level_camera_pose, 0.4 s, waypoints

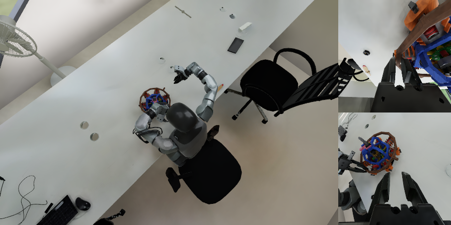R 36 1083 577, -72 65 -25, 3 38 92, 24. L -17 1154 391, 19 93 33, -85 -1 52, 11. Camera 1235, -1 95 30, 100 1 0
R509771394428565475503538592024 L496789348519593533415499552011

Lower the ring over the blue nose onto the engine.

R509771394428565476503538592024 L496787348522592532414502552000
